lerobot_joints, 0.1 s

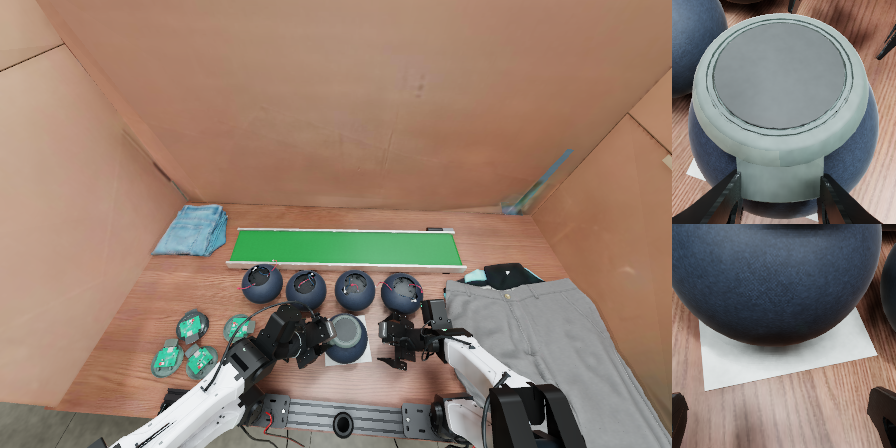R joints 7 72 20 -20 -48 -75, 180 -102 56, 13 76 -64, 99 -6 14, 93. L joints -34 43 20 -23 21 21, 159 60 110, 33 -67 -67, -91 -42 -2, 38. Camera -46 13 850, 64 5 -76, 6 -100 -1
{"right_j1.pos": 7.1, "right_j2.pos": 72.1, "right_j3.pos": 20.4, "right_j4.pos": -19.8, "right_j5.pos": -48.0, "right_j6.pos": -75.0, "right_grip.pos": 99, "left_j1.pos": -34.3, "left_j2.pos": 43.3, "left_j3.pos": 20.2, "left_j4.pos": -22.7, "left_j5.pos": 21.2, "left_j6.pos": 21.4, "left_grip.pos": 40}

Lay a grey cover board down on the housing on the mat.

{"right_j1.pos": 7.1, "right_j2.pos": 72.1, "right_j3.pos": 20.4, "right_j4.pos": -19.8, "right_j5.pos": -48.0, "right_j6.pos": -75.0, "right_grip.pos": 100, "left_j1.pos": -34.4, "left_j2.pos": 43.6, "left_j3.pos": 19.1, "left_j4.pos": -21.5, "left_j5.pos": 21.1, "left_j6.pos": 21.4, "left_grip.pos": 69}
